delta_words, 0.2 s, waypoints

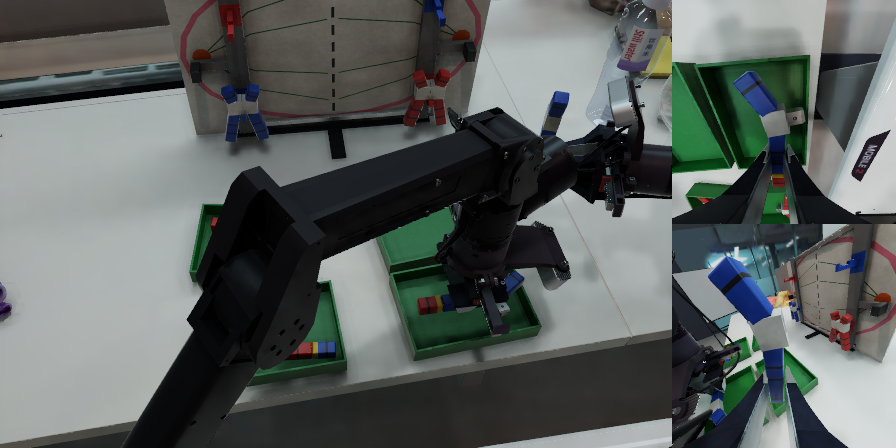R 245 570 535, -97 9 24, 25 23 94, 16. L 144 655 393, 0 100 -1, 14 -1 -99, 16. Camera 715, 0 79 61, 100 0 0

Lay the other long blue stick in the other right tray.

R right 0 tipaway 0 close 16 L left 1 down 1 tipaway 0 close 16
